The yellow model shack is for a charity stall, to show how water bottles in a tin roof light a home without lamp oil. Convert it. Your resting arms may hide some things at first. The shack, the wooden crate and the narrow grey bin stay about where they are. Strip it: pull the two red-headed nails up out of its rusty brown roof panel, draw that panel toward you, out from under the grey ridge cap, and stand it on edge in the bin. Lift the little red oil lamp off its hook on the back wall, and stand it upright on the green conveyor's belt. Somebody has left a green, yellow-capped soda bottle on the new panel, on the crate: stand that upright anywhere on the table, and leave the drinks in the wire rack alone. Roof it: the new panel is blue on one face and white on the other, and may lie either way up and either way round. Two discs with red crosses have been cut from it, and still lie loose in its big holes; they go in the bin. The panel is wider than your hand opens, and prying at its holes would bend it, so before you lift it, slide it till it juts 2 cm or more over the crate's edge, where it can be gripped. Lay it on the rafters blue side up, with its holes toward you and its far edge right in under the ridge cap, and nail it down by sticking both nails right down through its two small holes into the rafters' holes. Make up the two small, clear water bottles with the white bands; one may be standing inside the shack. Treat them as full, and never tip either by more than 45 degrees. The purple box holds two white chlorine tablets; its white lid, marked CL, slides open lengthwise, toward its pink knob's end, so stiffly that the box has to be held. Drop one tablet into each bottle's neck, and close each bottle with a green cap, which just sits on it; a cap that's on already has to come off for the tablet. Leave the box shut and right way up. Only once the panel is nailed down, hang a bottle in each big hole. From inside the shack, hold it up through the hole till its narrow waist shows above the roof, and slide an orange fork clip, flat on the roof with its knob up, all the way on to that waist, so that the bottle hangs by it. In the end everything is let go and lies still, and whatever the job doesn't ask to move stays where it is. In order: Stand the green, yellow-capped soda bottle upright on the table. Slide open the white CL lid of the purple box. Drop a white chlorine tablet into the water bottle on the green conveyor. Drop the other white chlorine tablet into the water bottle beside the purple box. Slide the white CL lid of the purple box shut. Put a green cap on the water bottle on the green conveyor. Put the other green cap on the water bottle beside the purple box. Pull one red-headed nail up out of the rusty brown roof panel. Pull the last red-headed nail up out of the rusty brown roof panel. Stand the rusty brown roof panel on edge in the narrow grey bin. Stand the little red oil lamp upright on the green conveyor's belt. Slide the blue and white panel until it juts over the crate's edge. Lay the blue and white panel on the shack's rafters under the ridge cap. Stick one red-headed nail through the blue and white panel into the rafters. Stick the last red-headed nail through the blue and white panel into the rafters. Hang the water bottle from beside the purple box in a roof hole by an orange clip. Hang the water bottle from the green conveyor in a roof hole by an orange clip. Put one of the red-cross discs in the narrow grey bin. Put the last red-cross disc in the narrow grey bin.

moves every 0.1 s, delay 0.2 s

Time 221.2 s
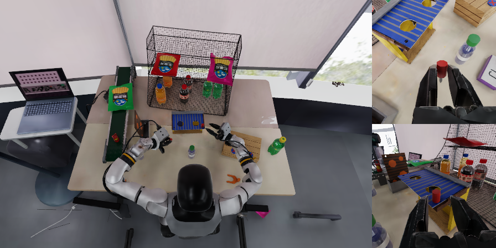C559 R528737388418508557557499582029e576729315 L483740369567557548556503418013e431705308

L508473524514498479490
L507476528514497479490
L503482522510497486490
L500486520508497490490
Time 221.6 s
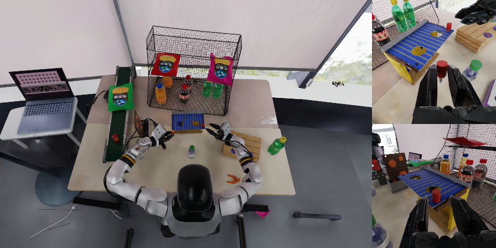C559 R528737388418508557557499582029e576729315 L486734375576533556559501420013e431709308

L501490519507499492490
L501493519507499493490
L498494517506498494490
L498493513505498495490
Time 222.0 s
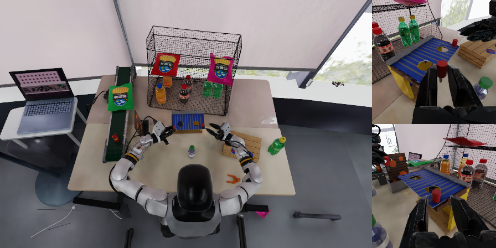C559 R528737388418508557557499582029e576729315 L488732382578519559561499421013e434714312

L499493510504499496490
L499492509504499497490
L500493509504499496490
L500492510504499496490
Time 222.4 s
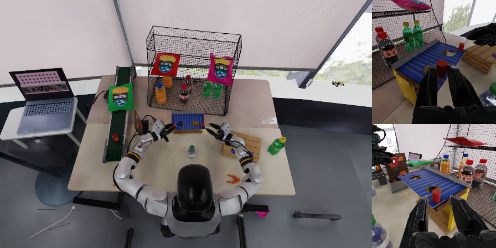C559 R528737388418508557557499582029e576729315 L487733386578514561562499421013e436717315

L500492509504499496490
L499492506503499498490
L500491503503500498490
L499491502
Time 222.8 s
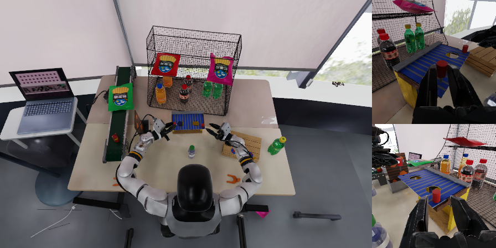C559 R528737388418508557557499582029e576729315 L488733389578510562563499422013e438719317

L499491502
L500491502
L500491501
L500492501
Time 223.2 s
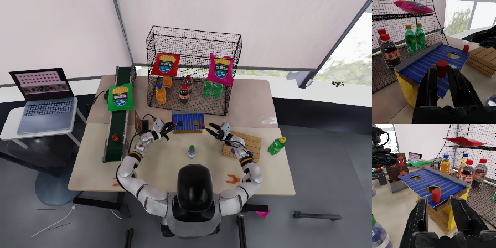C559 R528737388418508557557499582029e576729315 L487733389578509562563499422013e438720317

L500495500
L500497500
hold
hold
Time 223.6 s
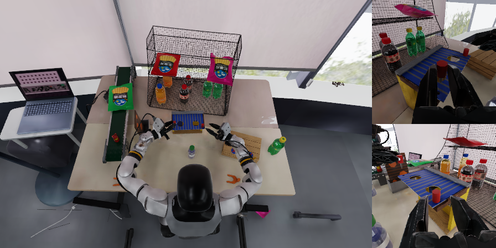C559 R528737388418508557557499582029e576729315 L488731390578508562562500422013e438719317

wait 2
L500501500
L499502500
L498505499
L496508499
L496508499
L497509499
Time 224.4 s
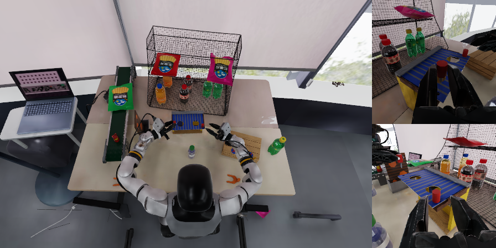C559 R528737388418508557557499582029e576729315 L487731389578507562562500422013e438720317

L497510499
L497509499499500499490
L498508499
L499507499
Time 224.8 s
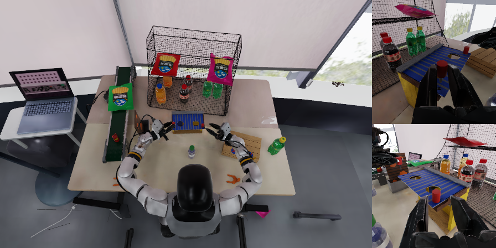C559 R528737388418508557557499582029e576729315 L486733389578507562562500422013e438720316

L500506500
L500505500
L500505500
L500504499
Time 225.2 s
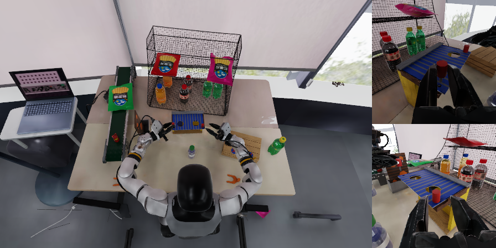C559 R528737388418508557557499582029e576729315 L486734389578506562562500422013e438721316

L500504500
L500503500
L500502500
L500502499
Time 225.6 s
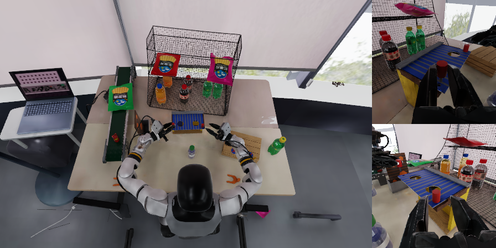C559 R528737388418508557557499582029e576729315 L486735389578506562562499422013e438721316

hold
hold
hold
hold
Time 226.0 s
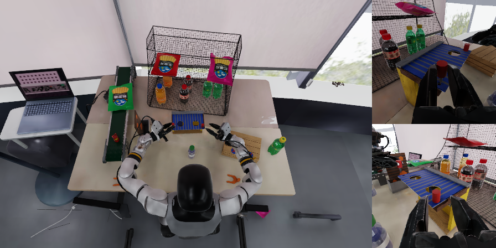C559 R528737388418508557557499582029e576729315 L486735389578506562562499422013e438722316

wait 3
L500501501
hold
L500503502
L502504501
L503504502
L503505502
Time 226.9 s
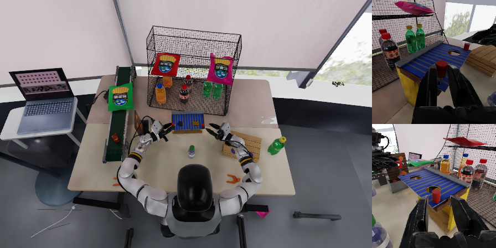C559 R528737388418508557557499582029e576729315 L486736389578507562562499422013e438722316

L502505502
L502505501
L502507501
L502509500
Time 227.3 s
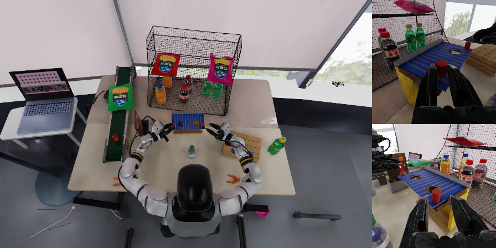C559 R528737388418508557557499582029e576729315 L486737389578507562562499422013e439723317

L501506500
L500506500
L501509499
L501509499
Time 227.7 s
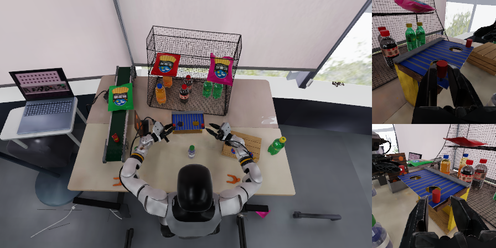C559 R528737388418508557557499582029e576729315 L487739390578506563563499422013e440724317

L501508499
L501507499
L501505499
L502504499
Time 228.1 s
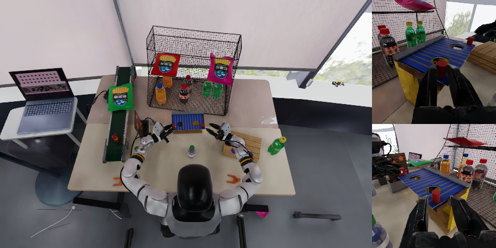C559 R528737388418508557557499582029e576729315 L486741390578506563563499422013e441725317

L502503499
L502503499
L502502499
L502502499
L501502499
L501502499
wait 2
L501501499500500501517
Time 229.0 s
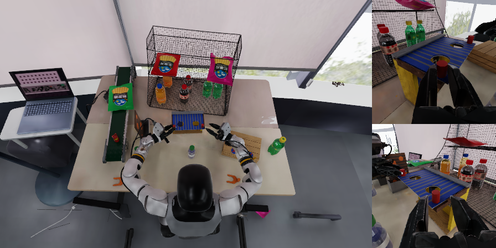C559 R528737388418508557557499582029e576729315 L487742390578506563563499422013e441726317

L501501499500500501517
L501500499500500500513
L498498502
L498497502
L498497502
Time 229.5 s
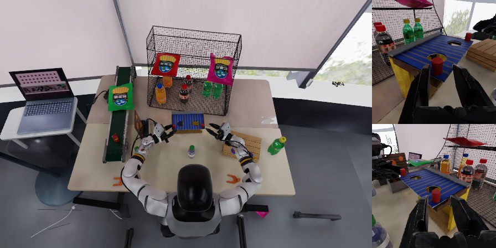C559 R528737388418508557557499582029e576729315 L487743389579507561562499421029e441726317

L499497502
L499498501
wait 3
R497501494499499498500 L498498499
R494501488498498496500 L497497498
R487502476496497493513 L495495496
R482503467494495492513 L493494494
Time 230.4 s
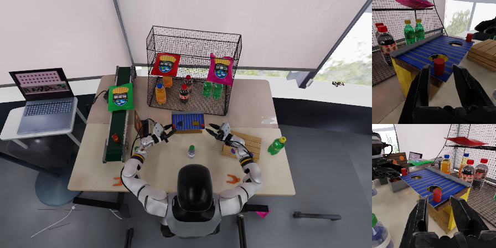C559 R528737387418510557557499582029e577728314 L487742389578507562562500422029e441725317

R481503468495495493507 L493494494
R479503467494494493512 L494496492498500499500
R480504465494495492511 L494496491497499498500
R480505461493495490506 L492496491498498498500
